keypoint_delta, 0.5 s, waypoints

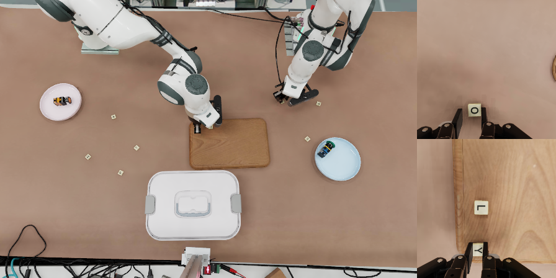R -65 1044 390, -5 100 -1, 3 -1 -100, 17. L 324 1058 520, 0 100 0, -92 0 -39, 29. Camera 1082, -1 95 30, 100 1 0

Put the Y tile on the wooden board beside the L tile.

R503504497501500484500500512 L499509496497501499505501503
